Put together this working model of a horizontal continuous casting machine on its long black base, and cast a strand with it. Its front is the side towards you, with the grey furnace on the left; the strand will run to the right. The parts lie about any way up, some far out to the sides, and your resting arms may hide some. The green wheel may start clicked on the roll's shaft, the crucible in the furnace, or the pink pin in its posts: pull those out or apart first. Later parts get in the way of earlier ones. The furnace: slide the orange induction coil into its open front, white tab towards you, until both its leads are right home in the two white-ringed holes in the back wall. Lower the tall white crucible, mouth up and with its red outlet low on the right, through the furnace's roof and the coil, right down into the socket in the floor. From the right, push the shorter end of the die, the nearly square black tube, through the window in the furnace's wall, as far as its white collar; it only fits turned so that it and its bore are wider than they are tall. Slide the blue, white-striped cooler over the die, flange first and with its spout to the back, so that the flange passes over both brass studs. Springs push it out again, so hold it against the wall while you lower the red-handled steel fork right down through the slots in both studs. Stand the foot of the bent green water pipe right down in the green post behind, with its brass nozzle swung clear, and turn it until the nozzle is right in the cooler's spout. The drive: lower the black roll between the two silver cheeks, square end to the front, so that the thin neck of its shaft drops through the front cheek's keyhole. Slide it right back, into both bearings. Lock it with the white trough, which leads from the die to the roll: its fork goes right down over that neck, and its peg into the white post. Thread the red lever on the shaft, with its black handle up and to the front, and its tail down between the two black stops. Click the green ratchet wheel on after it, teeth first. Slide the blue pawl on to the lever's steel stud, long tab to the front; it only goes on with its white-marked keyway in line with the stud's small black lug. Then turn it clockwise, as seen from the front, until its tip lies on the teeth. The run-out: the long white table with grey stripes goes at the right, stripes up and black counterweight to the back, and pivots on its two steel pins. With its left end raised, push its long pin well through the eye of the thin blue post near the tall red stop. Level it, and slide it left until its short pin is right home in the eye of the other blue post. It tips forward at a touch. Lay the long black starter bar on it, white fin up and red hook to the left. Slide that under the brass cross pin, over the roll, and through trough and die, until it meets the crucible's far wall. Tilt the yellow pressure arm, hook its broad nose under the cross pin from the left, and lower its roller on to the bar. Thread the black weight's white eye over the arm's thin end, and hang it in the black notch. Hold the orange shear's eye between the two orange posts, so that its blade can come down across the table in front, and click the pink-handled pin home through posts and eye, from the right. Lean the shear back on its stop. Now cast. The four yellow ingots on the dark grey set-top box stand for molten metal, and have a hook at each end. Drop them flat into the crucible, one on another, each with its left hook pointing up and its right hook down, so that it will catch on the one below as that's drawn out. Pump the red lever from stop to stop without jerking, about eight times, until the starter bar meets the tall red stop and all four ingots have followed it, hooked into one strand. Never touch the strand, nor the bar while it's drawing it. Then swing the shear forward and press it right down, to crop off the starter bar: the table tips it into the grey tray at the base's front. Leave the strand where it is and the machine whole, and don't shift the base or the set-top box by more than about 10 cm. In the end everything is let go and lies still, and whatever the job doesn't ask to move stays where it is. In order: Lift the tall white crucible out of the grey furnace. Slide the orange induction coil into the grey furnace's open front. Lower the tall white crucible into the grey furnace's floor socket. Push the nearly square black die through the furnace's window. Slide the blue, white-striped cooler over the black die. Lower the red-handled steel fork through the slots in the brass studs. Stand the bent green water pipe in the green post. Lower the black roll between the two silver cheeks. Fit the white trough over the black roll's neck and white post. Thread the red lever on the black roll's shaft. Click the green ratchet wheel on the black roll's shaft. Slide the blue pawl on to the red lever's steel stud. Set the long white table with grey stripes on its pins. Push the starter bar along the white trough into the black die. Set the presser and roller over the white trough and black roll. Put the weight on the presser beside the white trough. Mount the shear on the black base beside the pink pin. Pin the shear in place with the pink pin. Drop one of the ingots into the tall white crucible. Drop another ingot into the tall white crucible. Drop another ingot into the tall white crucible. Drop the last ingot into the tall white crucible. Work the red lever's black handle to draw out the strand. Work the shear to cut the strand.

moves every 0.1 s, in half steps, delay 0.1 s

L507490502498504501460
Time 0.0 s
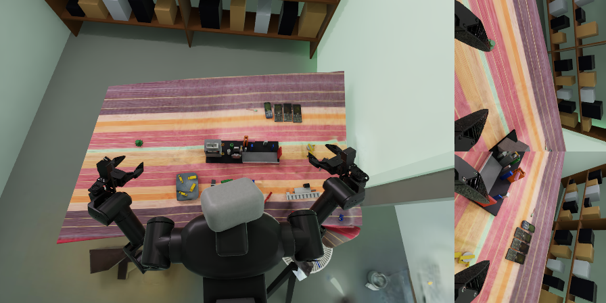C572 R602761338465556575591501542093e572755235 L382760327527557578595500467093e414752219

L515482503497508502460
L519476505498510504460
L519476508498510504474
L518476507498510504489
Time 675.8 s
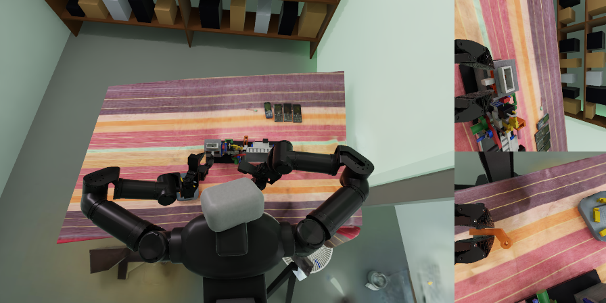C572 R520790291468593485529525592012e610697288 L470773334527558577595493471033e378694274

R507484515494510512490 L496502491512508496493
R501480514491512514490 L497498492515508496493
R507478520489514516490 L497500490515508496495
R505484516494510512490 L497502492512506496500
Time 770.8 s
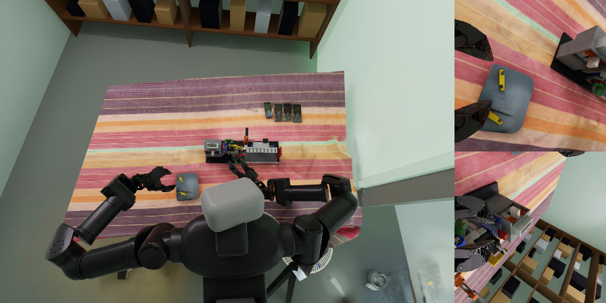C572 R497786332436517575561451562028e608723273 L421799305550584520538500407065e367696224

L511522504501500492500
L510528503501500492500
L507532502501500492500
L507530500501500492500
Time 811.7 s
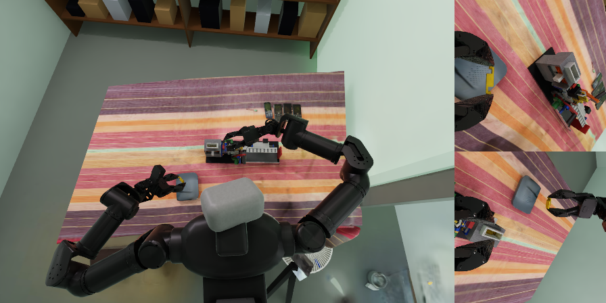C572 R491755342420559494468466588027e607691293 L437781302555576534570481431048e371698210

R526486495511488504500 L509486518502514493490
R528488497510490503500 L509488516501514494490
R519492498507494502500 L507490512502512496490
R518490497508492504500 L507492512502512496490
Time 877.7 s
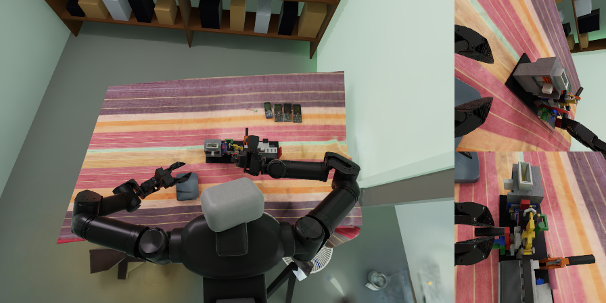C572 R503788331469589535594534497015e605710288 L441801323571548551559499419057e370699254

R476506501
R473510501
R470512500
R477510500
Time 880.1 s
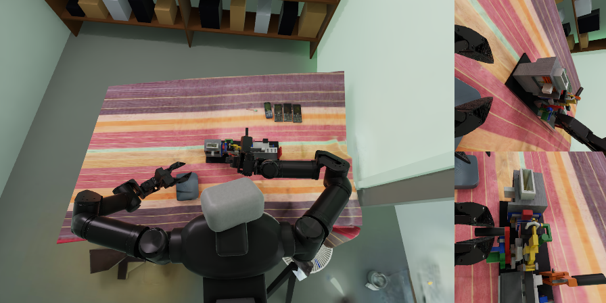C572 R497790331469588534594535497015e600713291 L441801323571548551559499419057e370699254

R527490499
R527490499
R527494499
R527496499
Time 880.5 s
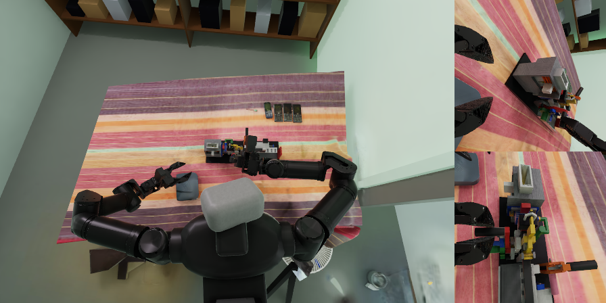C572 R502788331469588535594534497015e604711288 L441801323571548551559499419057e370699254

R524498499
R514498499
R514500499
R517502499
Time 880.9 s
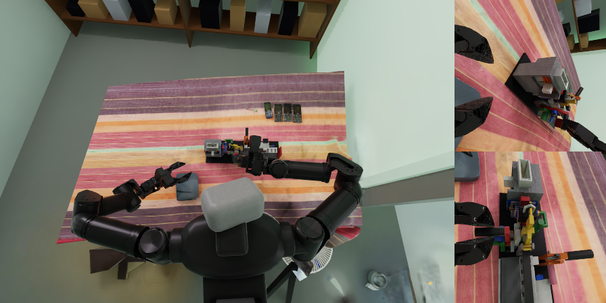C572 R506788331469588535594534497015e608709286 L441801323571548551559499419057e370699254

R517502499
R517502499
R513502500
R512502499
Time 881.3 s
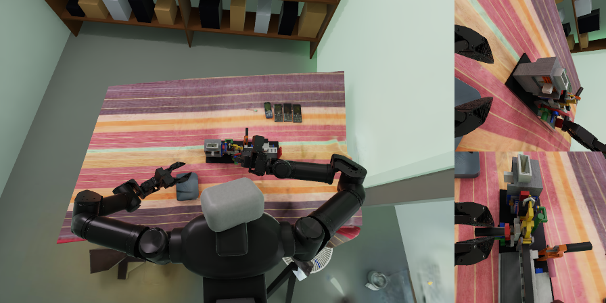C572 R509789331469589534594534497015e610707284 L441801323571548551559499419057e370699254

R510502500
R510504500
R507502500
R508502501
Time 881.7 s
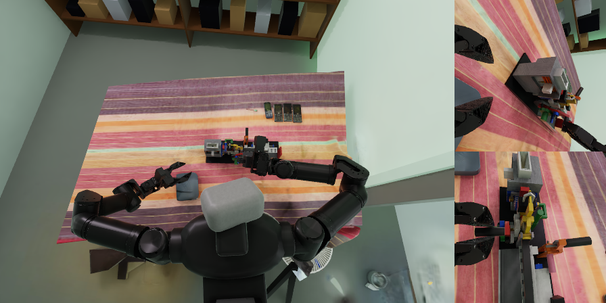C572 R512789331469589534594534497015e611707283 L441801323571548551559499419057e370699254

R507502500
R507504500
R507502500
R507502500
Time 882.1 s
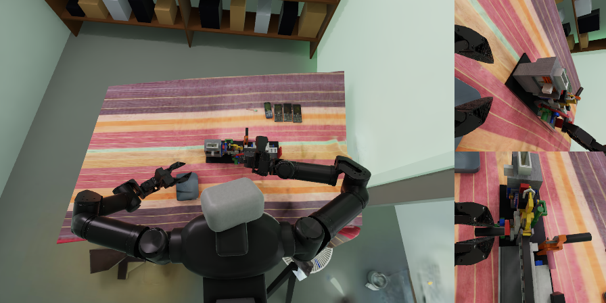C572 R513790331469589534594534497015e612706282 L441801323571548551559499419057e370699254

R506504501
R506504501
R507504500
R509506498
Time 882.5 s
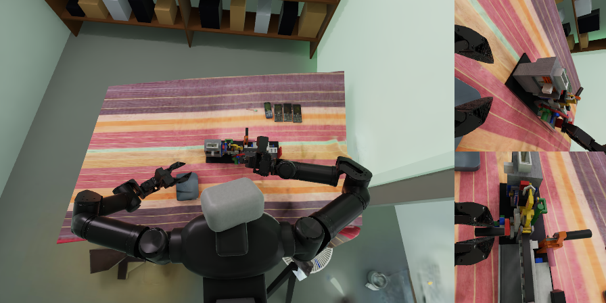C572 R515791331469589534594534497015e613706281 L441801323571548551559499419057e370699254

R507504500
R504502499
hold
hold
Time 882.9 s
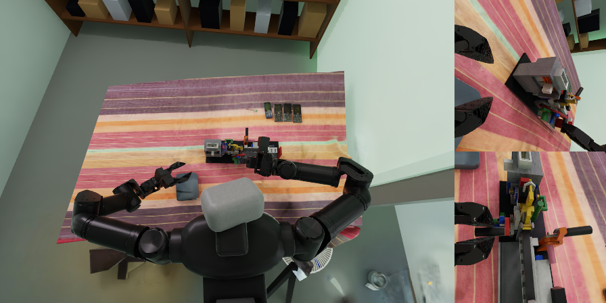C572 R516791331469588534594534497015e614706280 L441801323571548551559499419057e370699254

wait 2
R493496500
R486492501
R476486501
R468484501
R471486502
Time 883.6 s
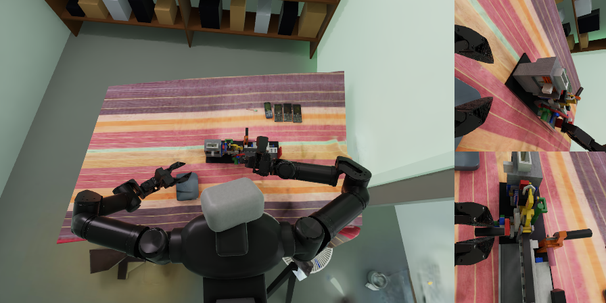C572 R514790331469589534594534497015e612706282 L441801323571548551559499419057e370699254

R471490502
R470492500
R467494500
R476496501
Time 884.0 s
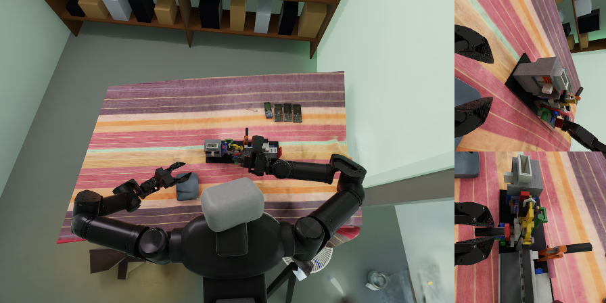C572 R508788331469588535594534497015e609708285 L441801323571548551559499419057e370699254

R473498501
R470500500
R467502500
R474502499
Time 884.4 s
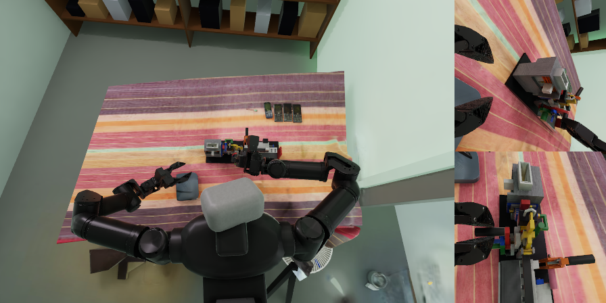C572 R503788331469589535594534497015e605710288 L441801323571548551559499419057e370699254

R474506499
R473510501
R470512500
R476510501
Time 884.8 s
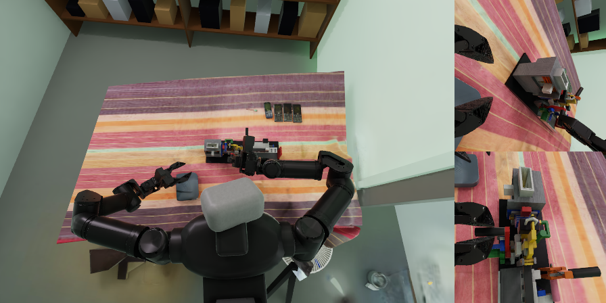C572 R498790331469588535594534497015e601712290 L441801323571548551559499419057e370699254

R477512500
R476516498
R474520499
R479516499
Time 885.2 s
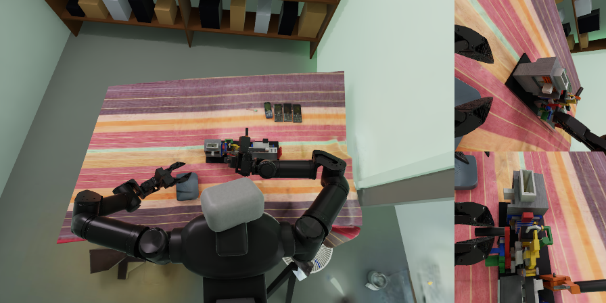C572 R493792331469588535594534497015e597715292 L441801323571548551559499419057e370699254

R482518499
R482522499
R483520498
R490512497
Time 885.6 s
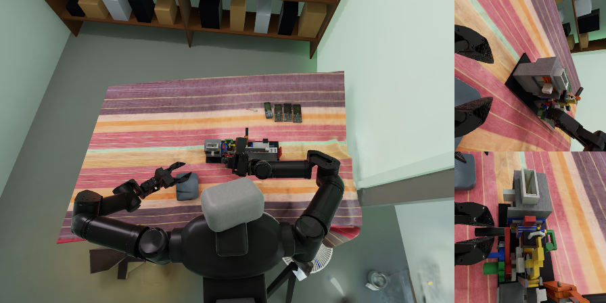C572 R490796332469588535594534497015e593717293 L441801323571548551559499419057e370699254

R496504498
R500496497
R505492496
R510486497
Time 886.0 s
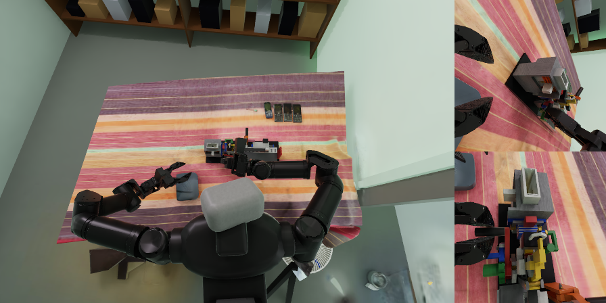C572 R489796331469588535594534497015e593718293 L441801323571548551559499419057e370699254

R513482500
R517480499
R520478500
R517482499
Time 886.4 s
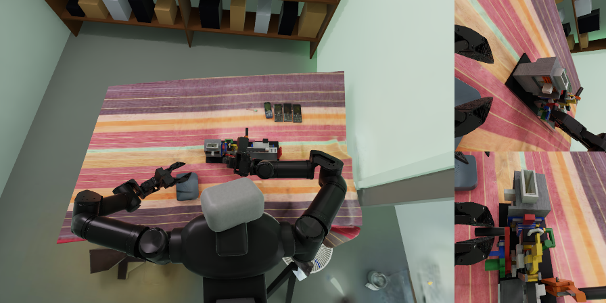C572 R492793331469588534594535497015e596716292 L441801323571548551559499419057e370699254

R520486500
R523486500
R523486500
R526488501
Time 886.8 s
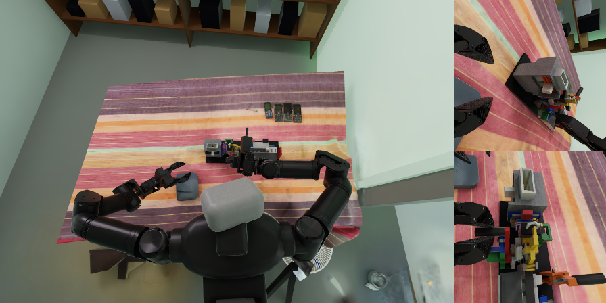C572 R497790331469588534594534497015e600713291 L441801323571548551559499419057e370699254

R527490499
R526492501
R526494501
R526496501
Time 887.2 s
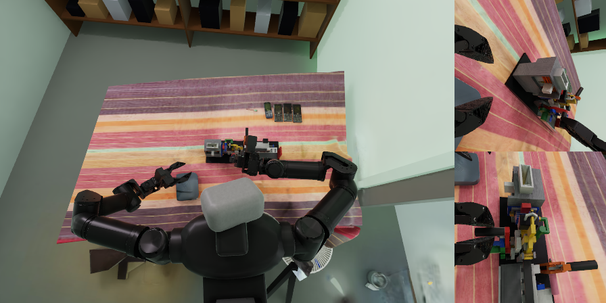C572 R502788331469588534594534497015e604711288 L441801323571548551559499419057e370699254

R526498501
R514498499
R513500500
R514502499
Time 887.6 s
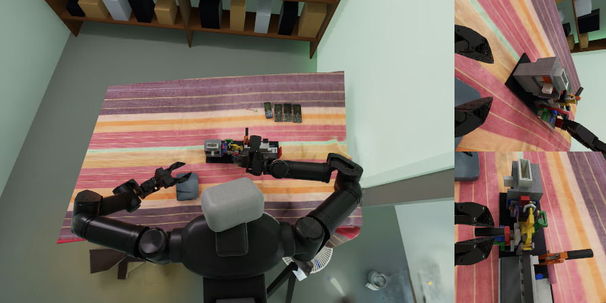C572 R506788331469589535594534497015e608709286 L441801323571548551559499419057e370699254

R517502499
R517502499
R512502499
R510502500
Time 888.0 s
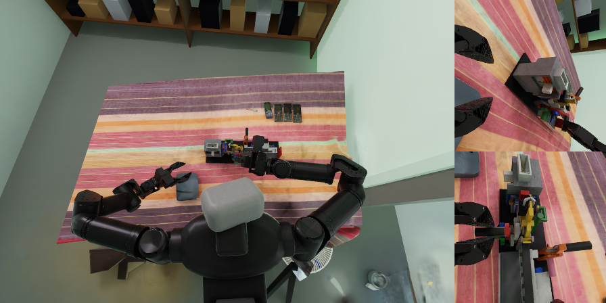C572 R510789331469589534594534497015e610708284 L441801323571548551559499419057e370699254

R507502500
R507504500
R507502500
R507502500
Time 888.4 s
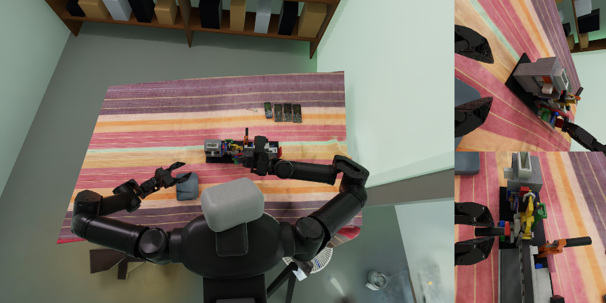C572 R512789331469589534594534497015e611707283 L441801323571548551559499419057e370699254

R507502500
R507502500
R506502501
R504502499
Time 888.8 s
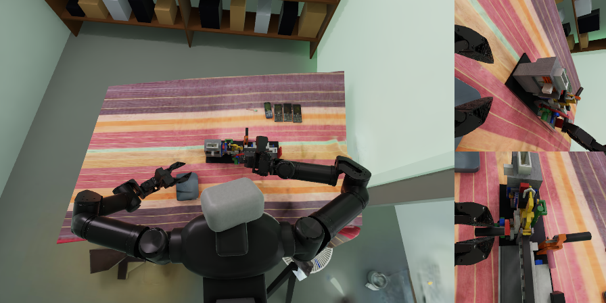C572 R514790331469589534594534497015e612706281 L441801323571548551559499419057e370699254

R504504499
R506504501
R507504500
R507506500
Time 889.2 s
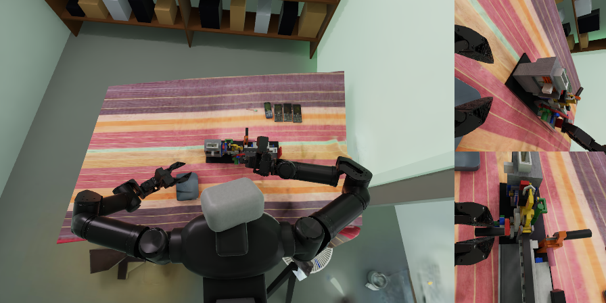C572 R515791331469589534594534497015e613706281 L441801323571548551559499419057e370699254

R507506500
R503502500
hold
hold
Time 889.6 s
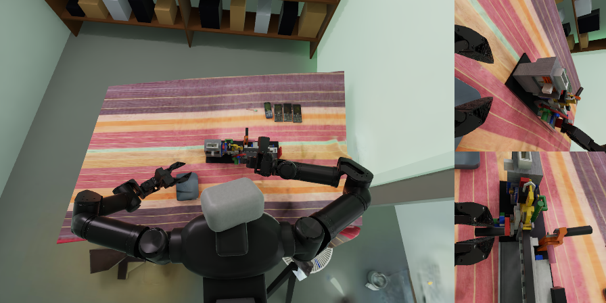C572 R516791331469589534594534497015e614706280 L441801323571548551559499419057e370699254

hold
R493496500
R486492501
R476486501
R468484501
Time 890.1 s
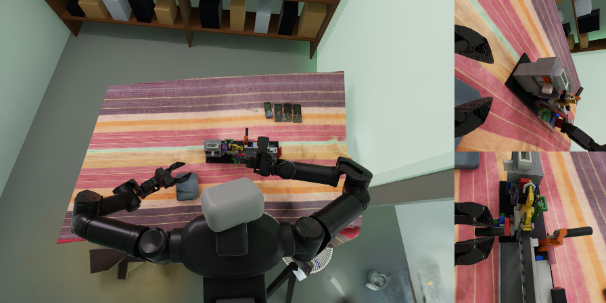C572 R515791331469589534594534497015e613706281 L441801323571548551559499419057e370699254

R471486502
R473490501
R470494500
R467494500
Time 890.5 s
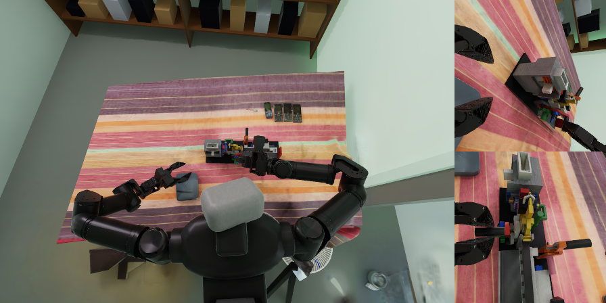C572 R509789331469589535594534497015e610707284 L441801323571548551559499419057e370699254

R476496501
R476500501
R470502500
R468502501
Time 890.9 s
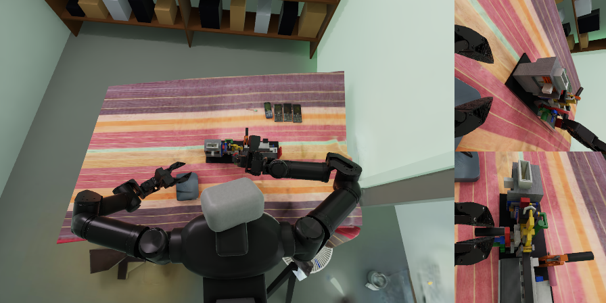C572 R504788331469588535594534497015e606709287 L441801323571548551559499419057e370699254

R476502501
R477506500
R473510501
R470512500
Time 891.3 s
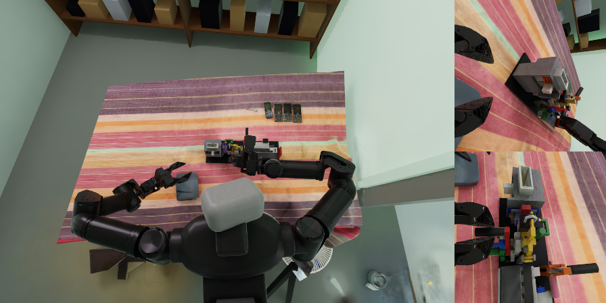C572 R499789331469589534594534497015e602712289 L441801323571548551559499419057e370699254

R477510500
R479512499
R476516498
R474520499
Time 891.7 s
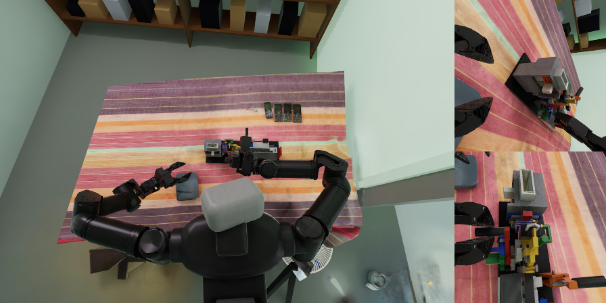C572 R494791331469588535594534497015e598714292 L441801323571548551559499419057e370699254

R479516499
R482518499
R482522499
R483520498
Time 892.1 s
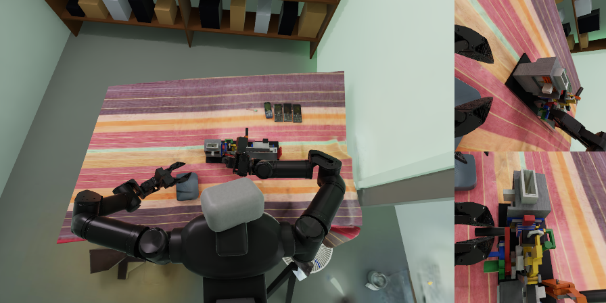C572 R491795332469588535594534497015e594717293 L441801323571548551559499419057e370699254

R490512497
R496504498
R500496497
R505492496
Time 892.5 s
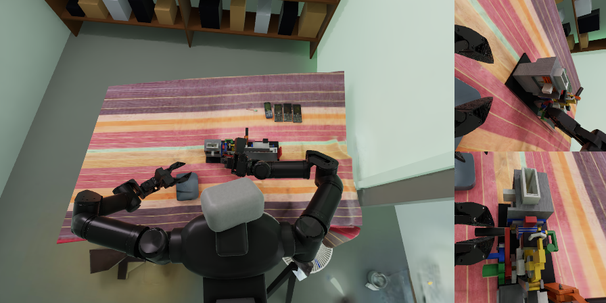C572 R489797332469588535594534497015e593718293 L441801323571548551559499419057e370699254

R510486497
R514482499
R517480499
R522478499
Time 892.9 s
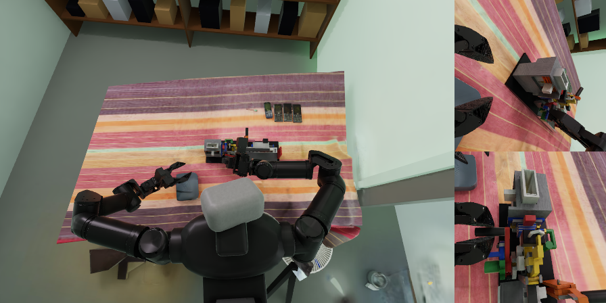C572 R491794331468588535594535497015e595716292 L441801323571548551559499419057e370699254

R518482501
R520486500
R523486500
R523486500
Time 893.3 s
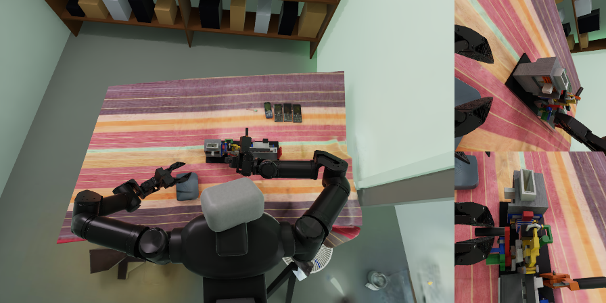C572 R495791331469588534594534497015e599714291 L441801323571548551559499419057e370699254

R524488499
R527490499
R526492501
R526494501
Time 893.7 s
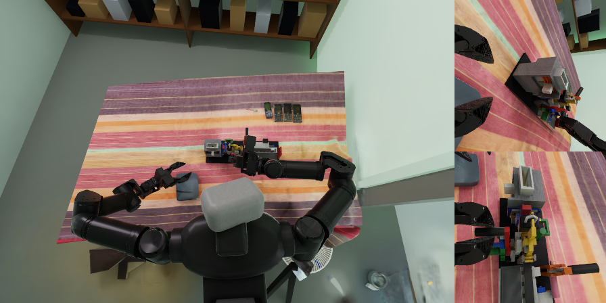C572 R501789331469588534594534497015e603711289 L441801323571548551559499419057e370699254

R526496501
R526498501
R516498501
R514500499
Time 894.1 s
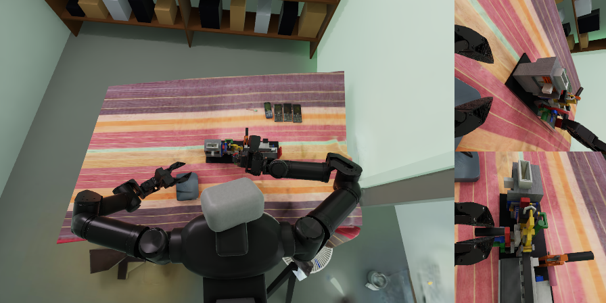C572 R505788331469588534594534497015e607709286 L441801323571548551559499419057e370699254

R516502498
R517502499
R514502499
R512502499
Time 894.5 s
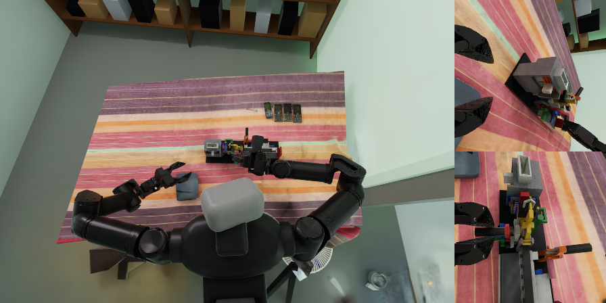C572 R509789331469589534594534497015e609708284 L441801323571548551559499419057e370699254

R510502500
R510504500
R509504498
R509504498
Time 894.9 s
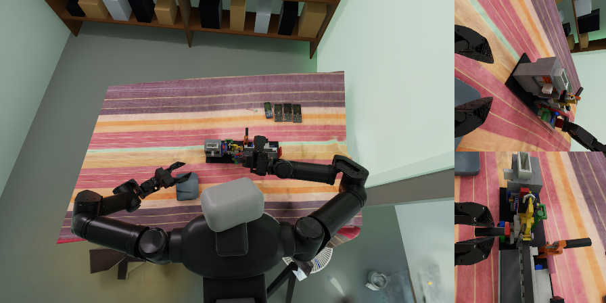C572 R511789331469589534594534497015e611707283 L441801323571548551559499419057e370699254

R507502500
R507502500
R507504500
R506504501
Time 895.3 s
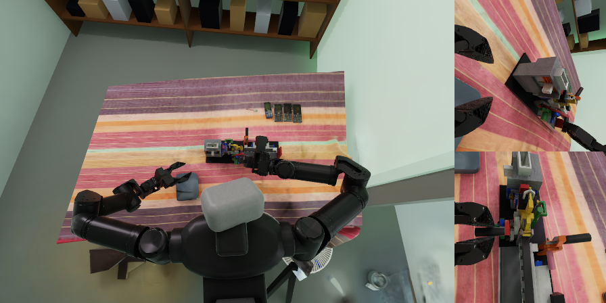C572 R513790331469589534594534497015e612706282 L441801323571548551559499419057e370699254

R506504501
R507504500
R507506500
R507506500
